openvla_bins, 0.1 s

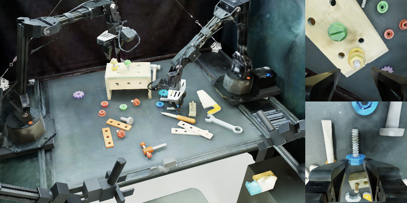R 119 32 1292, 8 80 60, 32 -59 75, 24. L -177 -209 1301, 0 79 61, -57 50 -65, 46. Camera 831, 0 -79 -61

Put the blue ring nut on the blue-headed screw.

129 123 121 126 122 129 82 131 126 116 128 134 132 204
